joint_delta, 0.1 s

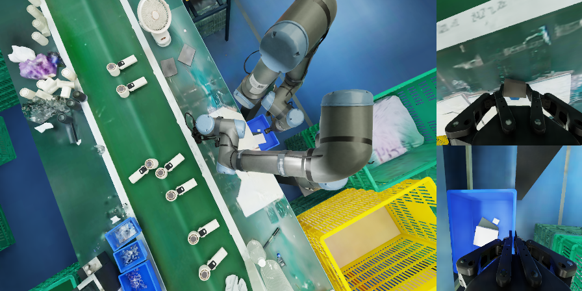R joints 24 -97 -162 -18 89 203, 46 -44 -62, 7 -10 -99, -100 -1 -7, 4. L joints -124 -114 -109 -56 87 -20, 343 -126 20, -17 5 -98, -25 -97 0, 53. Camera 434 58 1071, -6 -13 -99, -90 44 0

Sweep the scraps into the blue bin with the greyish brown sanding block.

R500500500500500500496 L496515478508499496460
